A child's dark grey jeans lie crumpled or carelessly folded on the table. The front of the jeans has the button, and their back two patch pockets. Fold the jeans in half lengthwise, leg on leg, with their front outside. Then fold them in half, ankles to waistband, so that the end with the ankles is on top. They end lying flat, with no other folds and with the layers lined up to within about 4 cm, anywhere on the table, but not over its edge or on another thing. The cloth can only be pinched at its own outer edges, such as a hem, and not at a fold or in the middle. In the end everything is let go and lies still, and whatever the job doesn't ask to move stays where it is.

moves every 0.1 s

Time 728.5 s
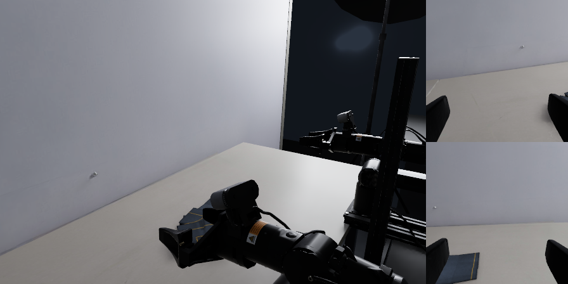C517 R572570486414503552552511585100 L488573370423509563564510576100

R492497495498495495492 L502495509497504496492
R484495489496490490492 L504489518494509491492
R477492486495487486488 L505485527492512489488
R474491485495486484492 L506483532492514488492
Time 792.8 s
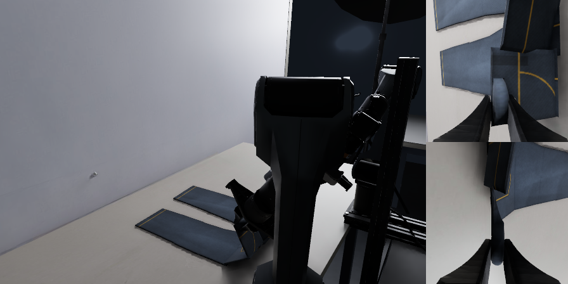C517 R569599457460586532431449551012 L517602412468576557564562454015

R511535486498500499500 L504534500497502495500
R513532485497499497500 L503525499498502497514
R515526484495499495500 L503514498499502498514
R516522485494499493500 L512502487499501499508
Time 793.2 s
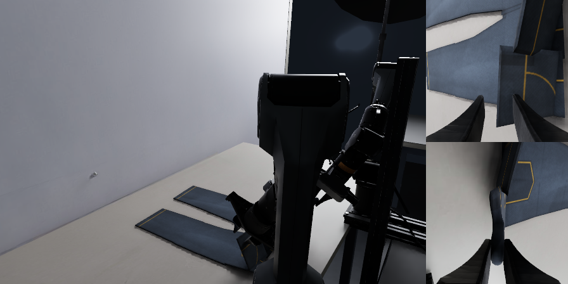C517 R574609452463588529428453552012 L518608412472577557566559453027

R518522486493500491500 L522496477
R518522487493500490500 L528498469
R517522487493500489500 L528502465498500499500
R512517490495499492500 L518504473
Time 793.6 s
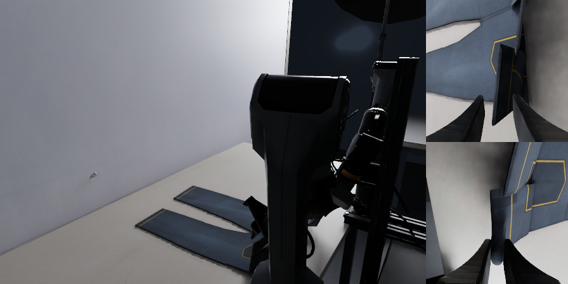C517 R579615449472593522425464556012 L528608404474579556566557451028

R511516492495499492500 L516510475498498498500
R512516492494499492500 L518517475497498497500
R509513494495499493500 L513514480498498498500
R506508496497499496514 L504510487
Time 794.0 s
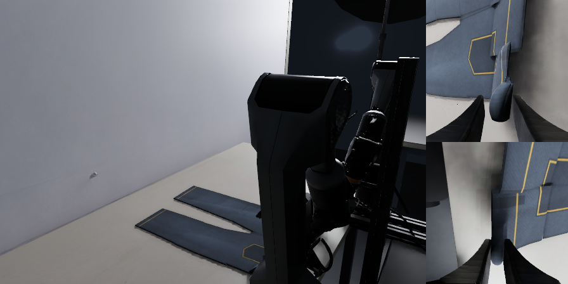C517 R582619447479596518423472557014 L535611398477580555568554450028

R502504498 L497505493
R501503499499500499496 L495503495
R501502499499500499495 L495503496
R500502499500500499495 L495502496
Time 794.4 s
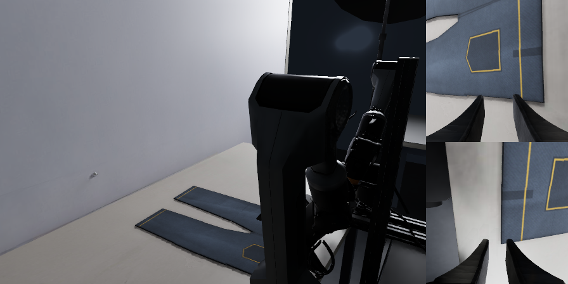C517 R583619447480596517422474557017 L535612397476580554569554451028

L496502497
L497501499
hold
hold
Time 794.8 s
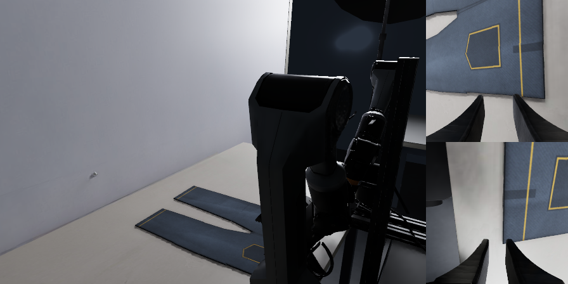C517 R583620447480596517422474557016 L534612396475581554568554451028

hold
R500500499500500500515
R500500499499500500515
R500500499499500500509
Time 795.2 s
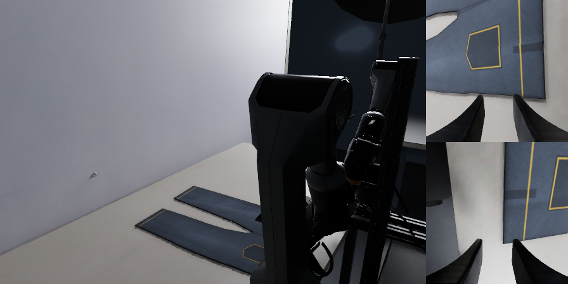C517 R583620447480597517422474557029 L534612396475580554568554451028

hold
hold
hold
R500480498 L502486496
R499460496 L503472492
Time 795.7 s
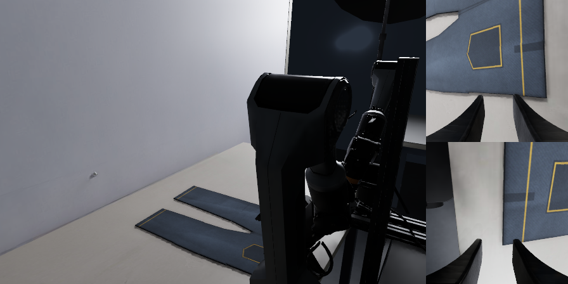C517 R582617446479597515422474557030 L533611396474580554567555451028

R490457491498507500500 L501474491498493497500
R483465488496514498500 L501483492496486493500
R473477487493519499500 L500493494495481490500
R466484486492520499500 L500497495496479489500
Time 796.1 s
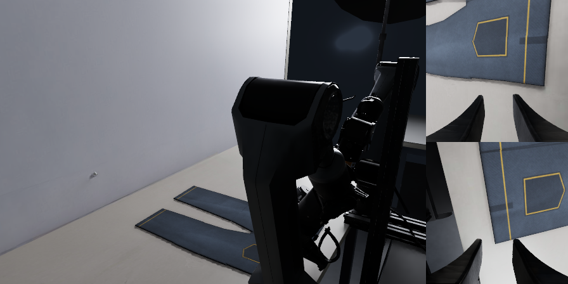C517 R576606441482598512432479570030 L532606393471584546576549458028

R475491491495514499500 L501498498497485492500
R472493493495513500500 L501500498498486493500
R468493495495515500500 L501502498497484492500
R471493496495513500500 L501501499498486493500
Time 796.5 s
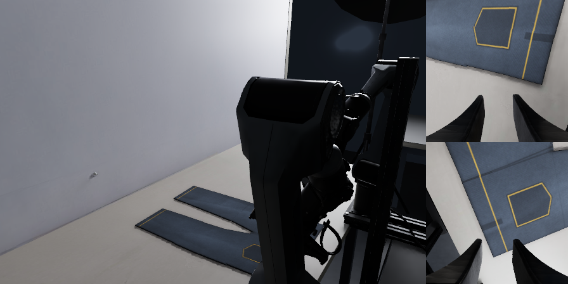C517 R566604439485598510445483582030 L531607392470587539585543470028

R467493497494513501500 L501502499498485492500
R463494499493514502500 L501503498498484492500
R466494499494513502500 L502502499498485493500
R464495502494513502500 L502502499498485492500
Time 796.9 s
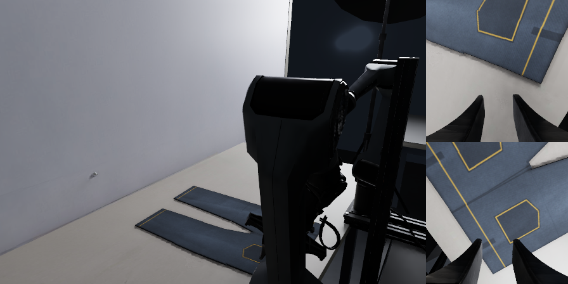C517 R555602439485599506459488590030 L530608390470590531591537483028

R462495505494514502500 L501503499498484492500
R463495506494513503500 L501503499499485492500
R462495509494513503500 L503503500499485492500
R461496512495513503500 L504503502500484492500
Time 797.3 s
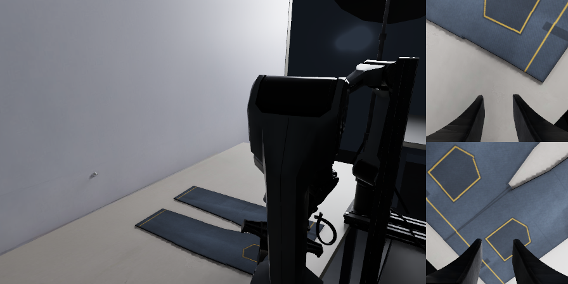C517 R544601442483599503474493596030 L529610389470593523595531497028

R462496513495513503500 L505503503500485492500
R461497515495514504500 L506502503500485492500
R461497518494514504500 L506502504500485491500
R461497519494514505500 L506502505500484491500
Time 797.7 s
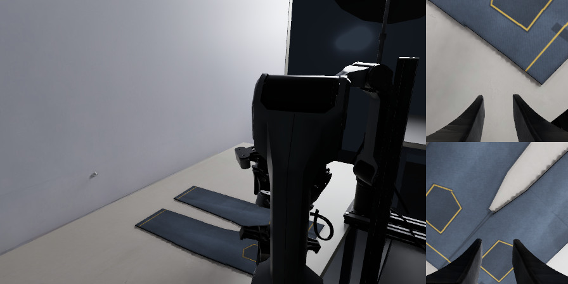C517 R531601447481598500489498599030 L528612388472595516596526511028

R459498516495514504500 L506502506500484491500
R457498512496514504500 L507502506501483491500
R459498509497513504500 L507502507501485492500
R459499503497513503500 L507502507502485492500
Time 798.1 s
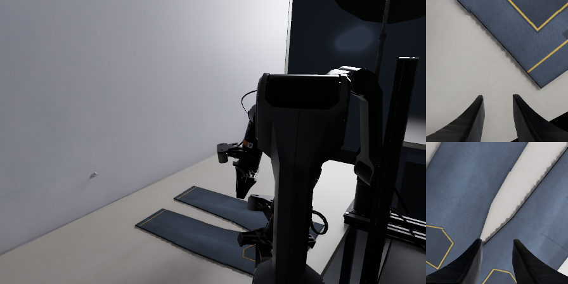C517 R518601451476597499504502600030 L528613387476597509594521528028

R458500498498513502500 L507501509502484492500
R458501495499513501500 L507501509502484492500
R460504491499514501500 L507501510502484491500
R461506490500514501500 L507501510502483491500
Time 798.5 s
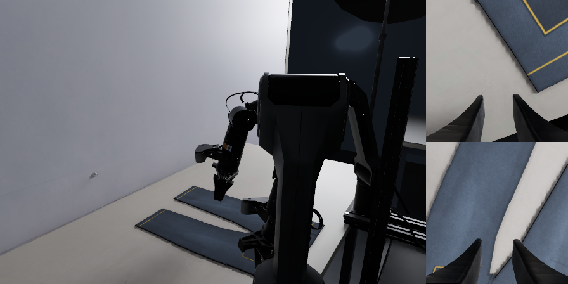C517 R503603450474597501519504598030 L528614388480598504589516543028

R464506488500512501500 L507501511502484492500
R465508487500513502500 L507501512502484492500
R464510487500514502500 L506501513502483492500
R468509488500513502500 L506500513503484492500
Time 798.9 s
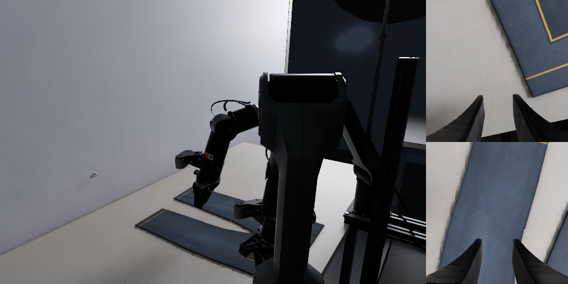C517 R490607445472596504533506594030 L529615388486599500581512557028

R470511487499513502500 L506500514503484492500
R473512487499512502500 L505499514503484492500
R476511488500512502500 L505499515503485493500
R484508491500509501500 L505499514504489495500
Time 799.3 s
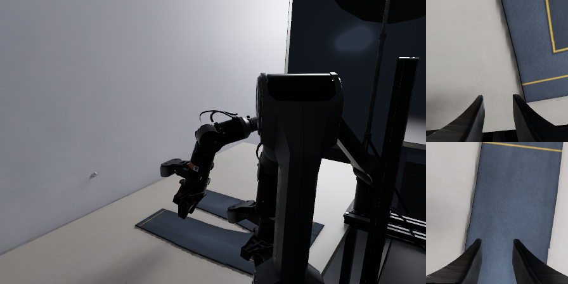C517 R481612442471595506546508589030 L529616390492600497571508570028

R488506493501508502500 L505499513504491495500
R490505493501507502500 L504498513504491496500
R490504494501506502500 L504498513503492496500
R491504495500505501500 L503498513503492496500
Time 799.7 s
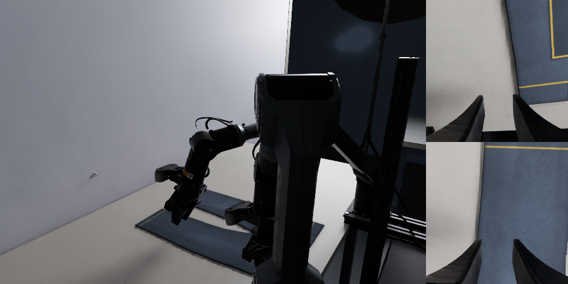C517 R477615439469595508552510585030 L529617391495600497566506575028

R493503496500504501500 L503498512503493496500
R494502495501504501500 L504498511504494497500
R495502495501504501500 L504497511504495497500
R495501495501504501500 L503497511504495497500
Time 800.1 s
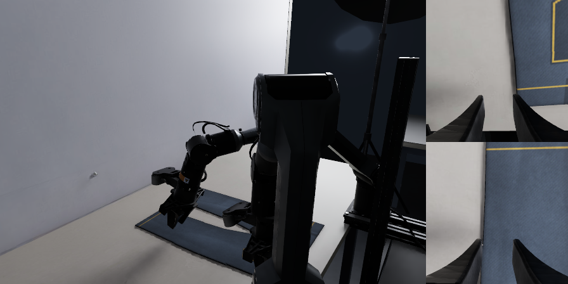C517 R475617438469595509556511582030 L529617391497600496562505578028

R496501496501503501500 L503498511503495497500
R498499498 L503498511504496498500
R500498499 L503497511504497498500
R500497499 L503497511504498498500
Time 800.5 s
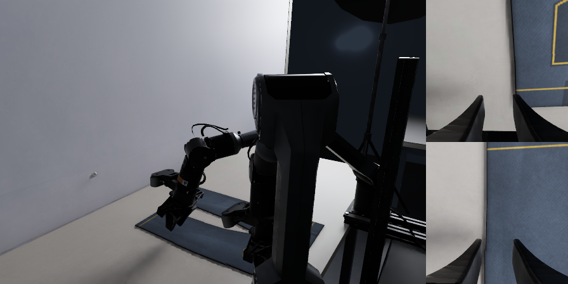C517 R474618438469594509557511581030 L529617392498600496559504580028

R500496499 L503497510504499498500
R500496499 L503497509503499499500
R501496499 L502498506
R501497499 L501499503
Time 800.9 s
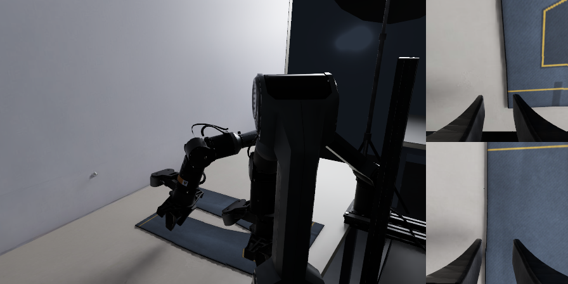C517 R474617438469594510557510581030 L530616394499600499559501581028

R500498500
hold
R500498500
hold
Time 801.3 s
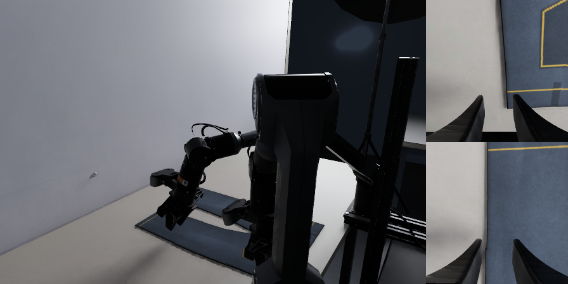C517 R474617437468594511557510581030 L530616394499600499558501581028

hold
R498501500502500501500 L501502502
R496503500504501502500 L501505503500499500500
R494505499506501503500 L502506505
R493508498506500503500 L502507506500498500500
